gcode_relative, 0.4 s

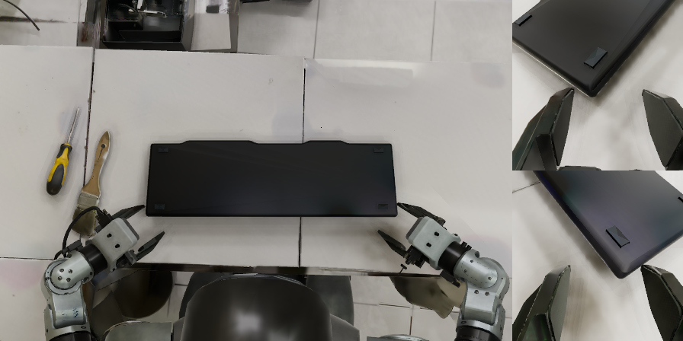R 154 -218 39, 47 65 -60, 82 -57 3, 52. L 134 205 38, 51 -61 -61, -78 -62 -2, 52. Camera 164 13 878, 8 1 -100, 4 -100 -1

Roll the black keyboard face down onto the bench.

T1 G91 G1 X-1.7 Y-3.9 Z-14.9 A0.0 B0.1 C0.0 S49.9
T2 G91 G1 X-3.0 Y3.3 Z-14.6 A0.0 B-0.1 C-0.3 S50.4
